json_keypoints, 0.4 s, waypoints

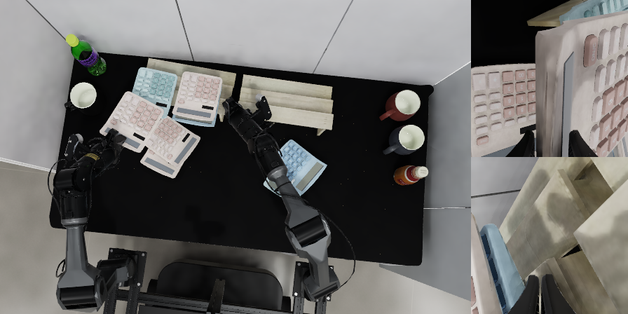R 514 10 131, 64 49 -59, -47 -35 -81, 0. L 361 293 242, 58 -22 -79, 70 -37 62, 15. Camera 192 -39 1394, 13 1 -99, 7 -100 0
{"right": {"points": [437.2, -48.0, 201.8, 518.9, 14.0, 138.7, 509.4, 6.9, 122.6]}, "left": {"points": [292.2, 319.8, 336.5, 373.7, 286.6, 253.0, 349.2, 299.7, 231.3]}}

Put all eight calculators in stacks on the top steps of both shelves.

{"right": {"points": [437.7, -47.4, 198.1, 517.2, 14.2, 132.0, 507.4, 6.8, 116.2]}, "left": {"points": [377.8, 281.1, 313.3, 461.4, 259.4, 229.4, 446.7, 262.6, 216.3]}}
